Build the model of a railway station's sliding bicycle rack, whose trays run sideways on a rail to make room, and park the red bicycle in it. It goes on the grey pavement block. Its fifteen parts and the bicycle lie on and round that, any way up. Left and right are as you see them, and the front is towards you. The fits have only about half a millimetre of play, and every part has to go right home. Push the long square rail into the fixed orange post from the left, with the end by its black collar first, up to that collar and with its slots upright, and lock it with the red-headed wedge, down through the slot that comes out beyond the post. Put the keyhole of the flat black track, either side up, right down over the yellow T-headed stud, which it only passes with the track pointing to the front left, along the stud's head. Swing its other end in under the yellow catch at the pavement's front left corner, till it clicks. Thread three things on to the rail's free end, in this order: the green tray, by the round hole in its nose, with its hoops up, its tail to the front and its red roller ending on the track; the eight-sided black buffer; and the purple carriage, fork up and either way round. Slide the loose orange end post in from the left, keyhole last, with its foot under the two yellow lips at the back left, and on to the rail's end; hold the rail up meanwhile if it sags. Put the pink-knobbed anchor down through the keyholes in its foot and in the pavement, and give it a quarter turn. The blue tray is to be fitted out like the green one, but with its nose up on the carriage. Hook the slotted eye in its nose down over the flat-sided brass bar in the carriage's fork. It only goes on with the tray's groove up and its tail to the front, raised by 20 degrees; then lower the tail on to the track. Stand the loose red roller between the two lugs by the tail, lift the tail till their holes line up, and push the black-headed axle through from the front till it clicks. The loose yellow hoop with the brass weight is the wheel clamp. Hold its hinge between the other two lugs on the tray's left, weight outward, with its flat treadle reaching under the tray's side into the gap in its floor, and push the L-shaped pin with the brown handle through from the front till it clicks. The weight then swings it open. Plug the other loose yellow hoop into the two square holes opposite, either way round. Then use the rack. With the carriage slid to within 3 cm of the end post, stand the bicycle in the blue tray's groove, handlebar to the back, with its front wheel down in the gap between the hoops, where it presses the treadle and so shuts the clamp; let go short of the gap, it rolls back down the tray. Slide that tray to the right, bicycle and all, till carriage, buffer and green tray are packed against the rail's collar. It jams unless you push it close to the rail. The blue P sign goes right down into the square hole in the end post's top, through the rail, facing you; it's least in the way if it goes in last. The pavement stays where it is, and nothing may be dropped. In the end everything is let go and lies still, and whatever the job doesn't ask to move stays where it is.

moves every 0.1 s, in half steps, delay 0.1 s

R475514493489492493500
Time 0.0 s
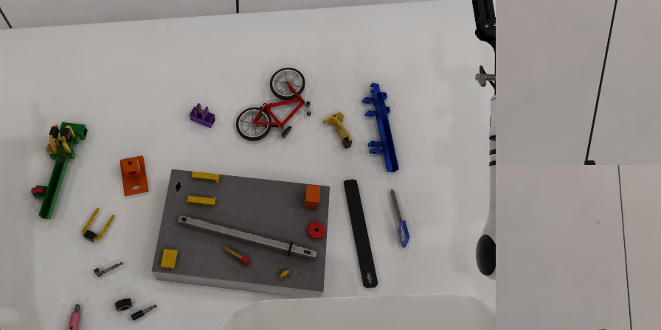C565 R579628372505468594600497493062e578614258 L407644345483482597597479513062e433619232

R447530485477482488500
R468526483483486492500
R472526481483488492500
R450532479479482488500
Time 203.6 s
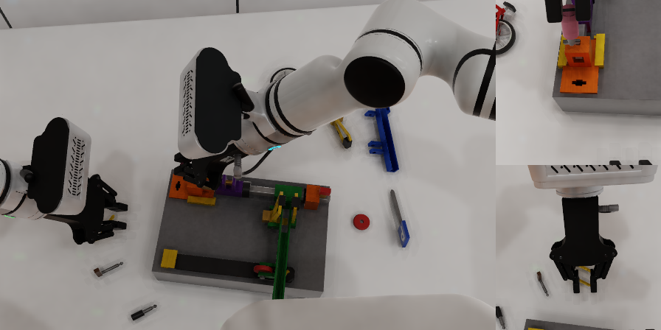C565 R475660322443582508501490600011e570580293 L453683314545588514499517401019e403584257

R484528502489510491491
R490526501491508493491
R492520501492508495491
R492514501494506497491
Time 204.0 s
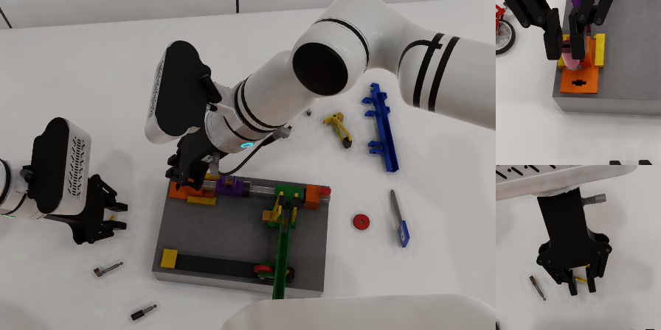C565 R472666324450586506510499599011e559581293 L453683314545588514499517401019e403584257

R496508500
R498508500
R498512500
R498516500
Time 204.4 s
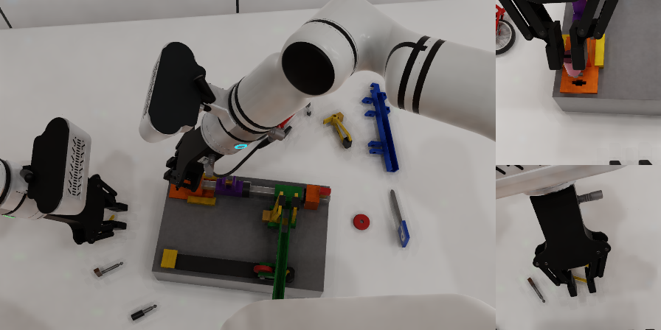C565 R472668324450587505511500599011e557581293 L453683314545588514499517401019e403584257

R498510498
R500506498
R500506500
R500506500
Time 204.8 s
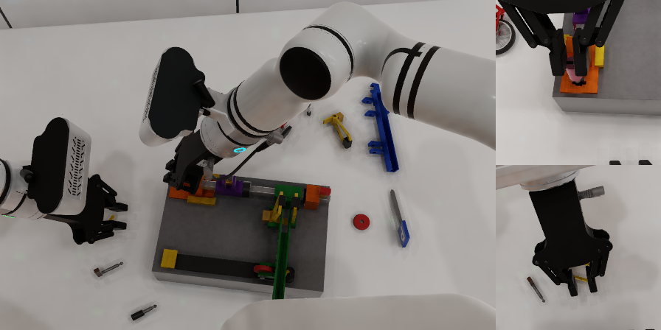C565 R471670324450587505511500599011e556582292 L453683314545588514499517401019e403584257

hold
hold
hold
R500502500500502500490
R500502500500504500490
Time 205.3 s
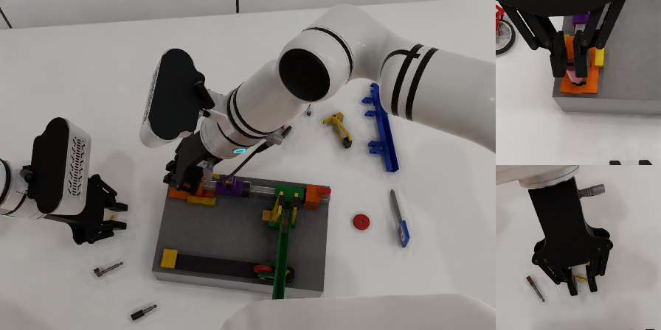C565 R471670324450586506512501599011e556583292 L453683314545588514499517401019e403584257

R500502500500504498490
R502502500500504498490
R500502502
R498502502
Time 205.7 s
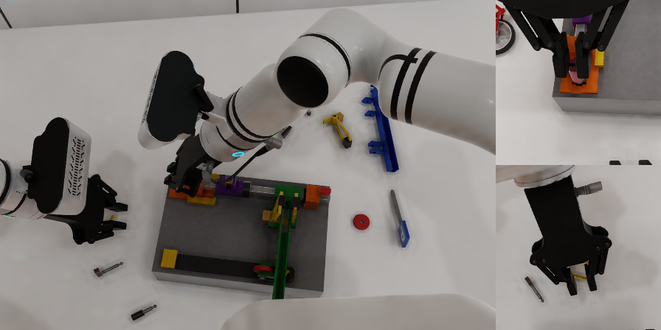C565 R472671323451587506514501599011e556583292 L453683314545588514499517401019e403584257

hold
R498502498
R500504500
R500504500
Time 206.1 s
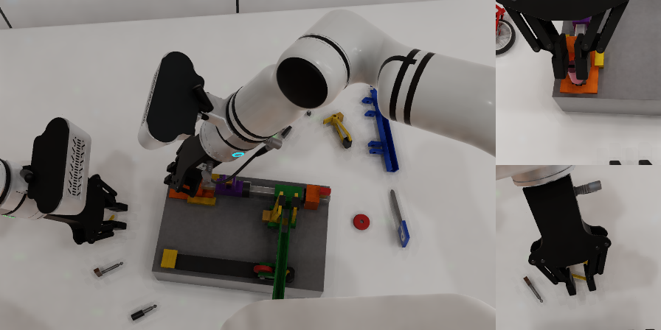C565 R472671324451587507514500599011e556583292 L453683314545588514499517401019e403584257

hold
hold
hold
hold
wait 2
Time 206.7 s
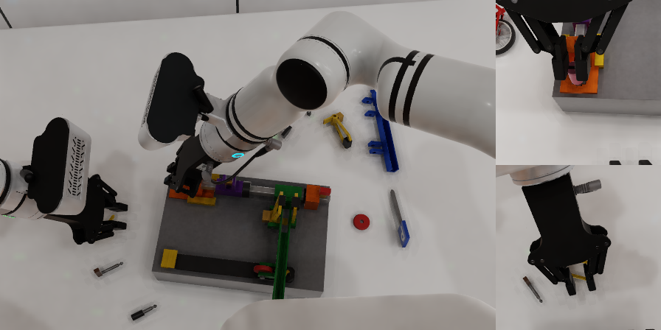C565 R472671324451587507514500599011e556583292 L453683314545588514499517401019e403584257

R500502498
R500504500
hold
R500502500
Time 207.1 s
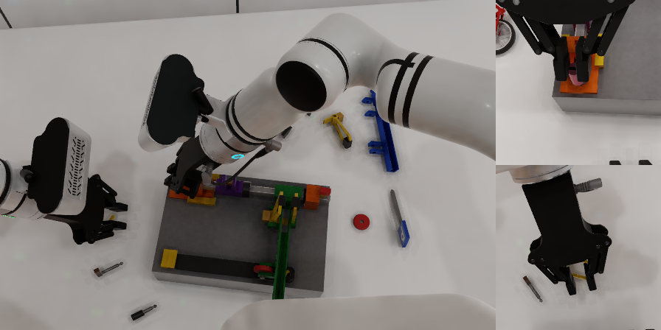C565 R472672323451587507514500599011e556583292 L453683314545588514499517401019e403584257

R500502500
R500504500
hold
hold
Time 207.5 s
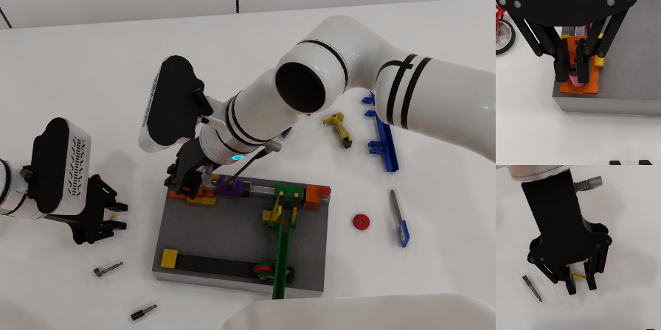C565 R472672323451587507515500599011e555584291 L453683314545588514499517401019e403584257

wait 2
R500502500
R500506500
R500508500
R500508500
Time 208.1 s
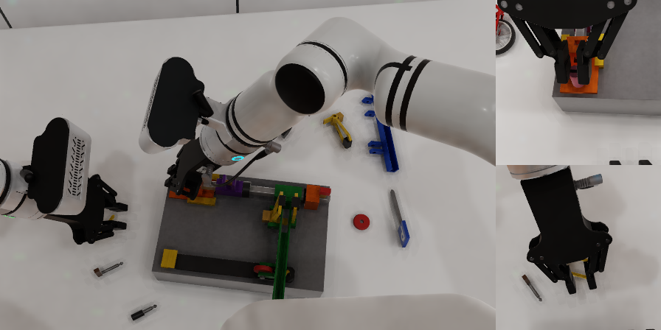C565 R472673323451587507514500599011e555584291 L453683314545588514499517401019e403584257

hold
hold
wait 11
R500502500502498500514
R500502500502498500508
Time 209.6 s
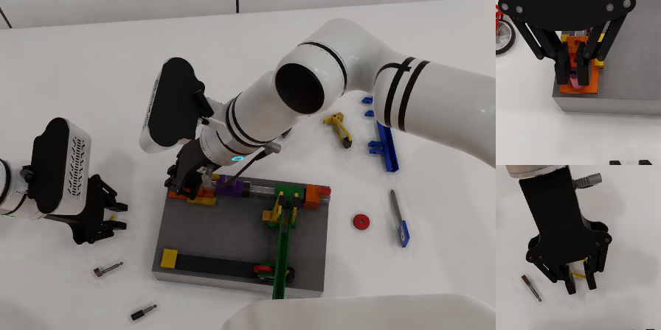C565 R471673324451587507514500599012e555584291 L453683314545588514499517401019e403584257

R500504498500500500505
R498500498
hold
hold
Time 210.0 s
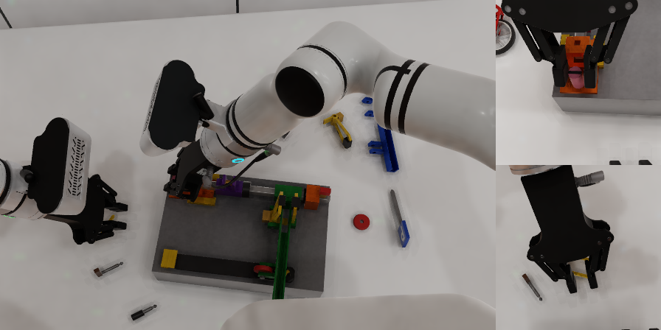C565 R471674323451587507514500599019e556584291 L453683314545588514499517401019e403583258

R516472500 L510472505503512508500
R530444499 L521446512508524517500
R550444507501500506500 L522446520510528519500
R563458509499500514500 L514466516506524517500
R571466509496502518500 L513474511504522517500
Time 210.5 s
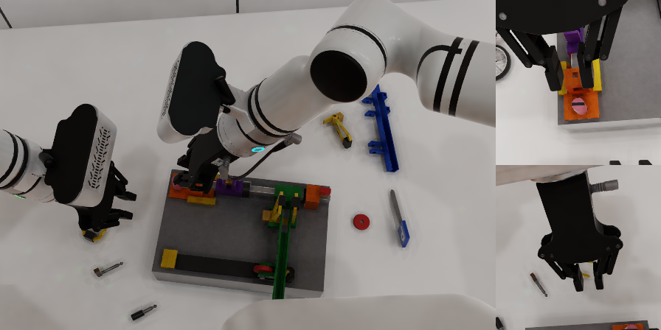C565 R479664323446584506513502599019e568581293 L458675315537592511481519404019e404576263

R543480508499504510500 L507484509503512508500
R542482506499502512500 L507486511503512508500
R550472503498498520500 L507486511503516512500
R575474514496506520500 L517480514505520515500
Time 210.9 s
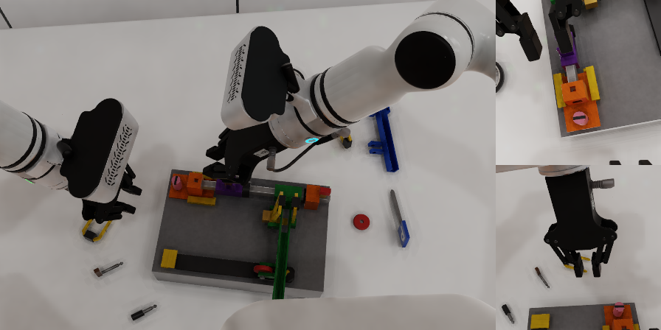C565 R489658324437577505512504599019e582583290 L459672317530595510470519407019e408572268

R548486507497504512500 L513488507503514508500
R546484505497502514500 L513490507501514508500
R554474504496500520500 L511490507501518512500
R575476512494504519500 L519484512503520512500
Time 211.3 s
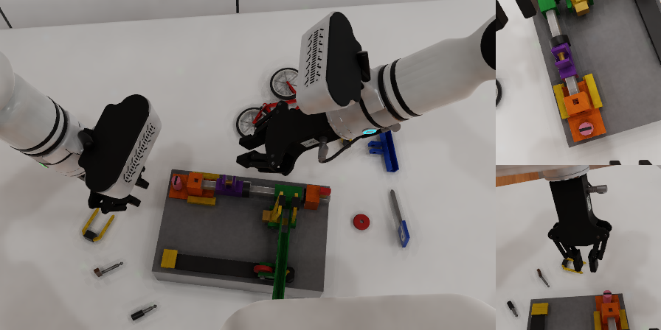C565 R498654325429570504512506599019e592585284 L462670318525596508460518410019e411570272

R546486505495504514500 L511490507501512508500
R518496502498504504500 L515488512501518512500
L519484514500528518500
L530480517500532518500
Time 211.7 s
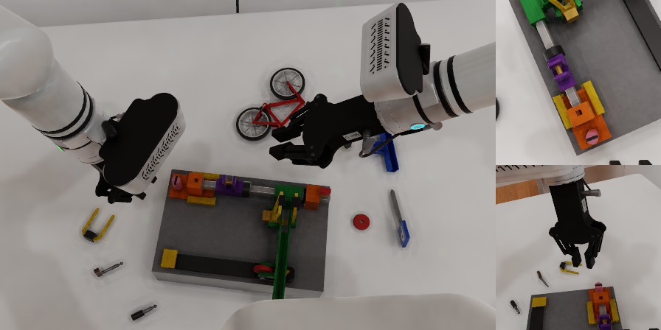C565 R505652326424565504513509599019e598587280 L465667320516599505444513418019e420567278

L528484517498532518500
L528494517498532518500
L531500515498532518500
L521518508497522514500
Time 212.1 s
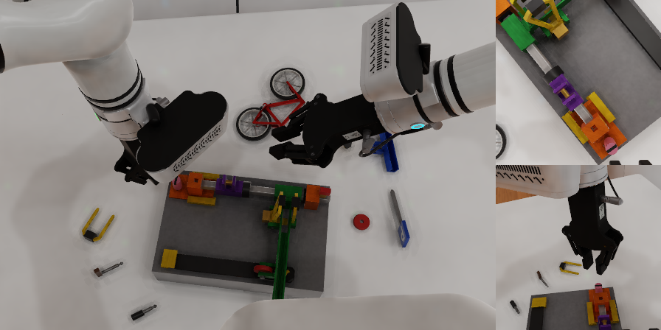C565 R505652326424565504513509599019e598587280 L470666323505600502427505431019e432566283

L514528505497510508500
L504530502498506504500
L504518502
L500514502
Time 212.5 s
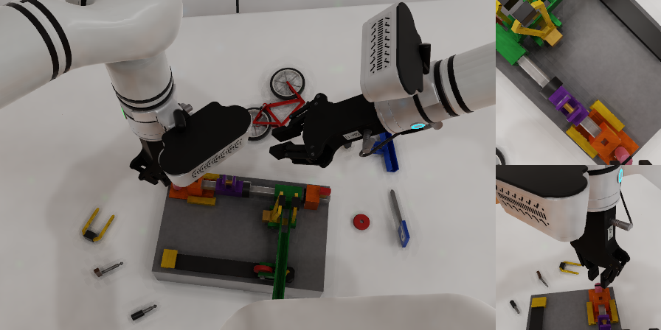C565 R506652326424565504513509599019e598587280 L472671324501600500422500438019e442570285

L500516500
L498516500
L498516500
L498514502
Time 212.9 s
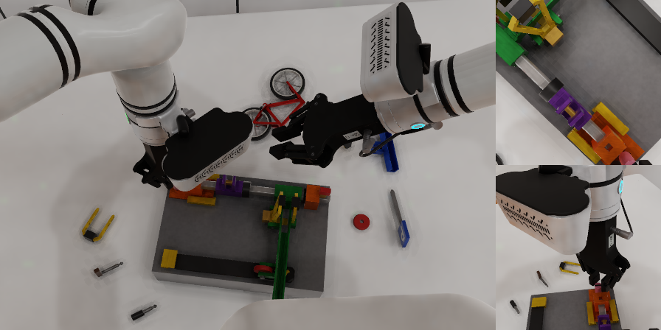C565 R506652326424565504513509599019e598587280 L472674324501600500421500438019e443572285

L498512500
L498510500
L498508500
L498506500500500500481
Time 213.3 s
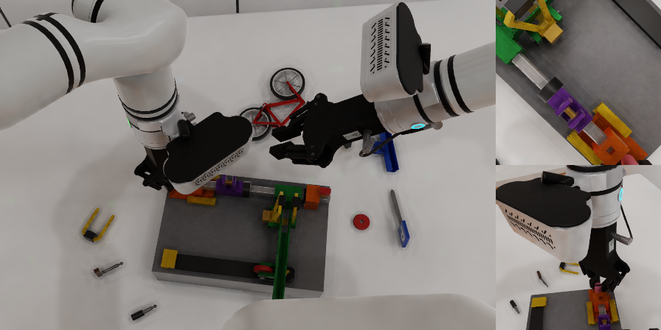C565 R506652326424565504513509599019e598587280 L472676324501600500421500438019e443573284

L498502500500500500481
L498500500502500502488
L498500502502500502489
L498502502500500500489
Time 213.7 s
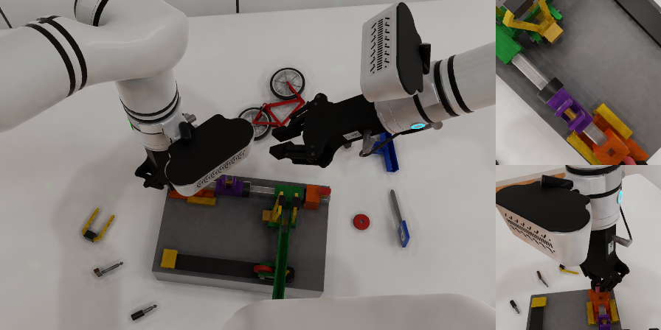C565 R506652326424565504513509599019e598587280 L472676324500600500422500438012e444573284

hold
hold
hold
hold
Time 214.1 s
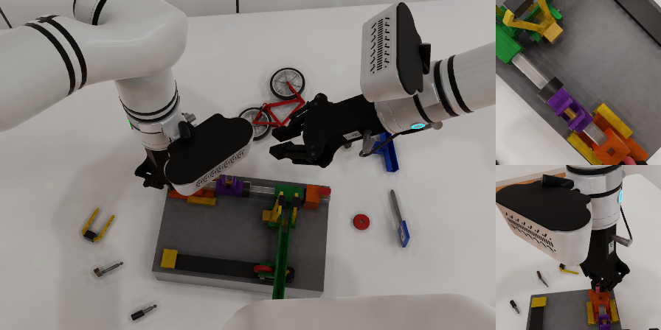C565 R506652326424565504513509599019e598587280 L472676324500600500422500438012e444573284

L498500500500484500490
L498500500500468500490
L498500500500462500490
L498500498500462500490
L498500498500464500490
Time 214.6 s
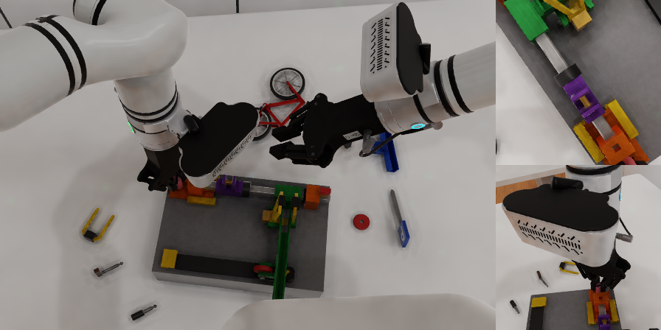C565 R506652326424565504513509599019e598587280 L472676324500600500438500422012e443573284

L498500500500464500490
L498500500502462500490
L498500500502462500490
L498500500500464500490
